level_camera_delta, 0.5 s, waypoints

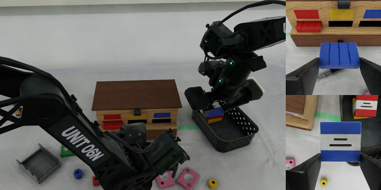R 191 416 453, -6 98 21, 96 0 26, 55. L -21 480 381, -4 54 84, 100 1 5, 55. Camera 561, 0 62 78, 100 0 0

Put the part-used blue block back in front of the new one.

R390552475498520499489 L463493468500500500488
